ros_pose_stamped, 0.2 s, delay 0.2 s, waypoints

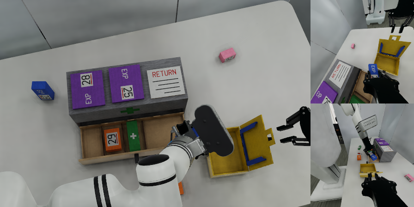R 288 -291 158, 5 75 -66, 100 -7 0, 21. L 342 -100 110, 38 -37 -85, -91 -32 -27, 35. Camera 164 37 900, 33 -7 -94, -22 -98 0
right_pose: {position: {x: 0.2879, y: -0.2905, z: 0.1579}, orientation: {x: -0.665, y: -0.621, z: -0.301, w: 0.284}}
right_gripper: {position: 0.0210}
left_pose: {position: {x: 0.3419, y: -0.1000, z: 0.1105}, orientation: {x: 0.764, y: -0.584, z: 0.273, w: 0.033}}
left_gripper: {position: 0.0355}

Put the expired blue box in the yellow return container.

right_pose: {position: {x: 0.2878, y: -0.2905, z: 0.1569}, orientation: {x: -0.666, y: -0.623, z: -0.300, w: 0.280}}
right_gripper: {position: 0.0215}
left_pose: {position: {x: 0.3262, y: -0.1478, z: 0.1055}, orientation: {x: 0.666, y: -0.673, z: 0.320, w: 0.021}}
left_gripper: {position: 0.0299}
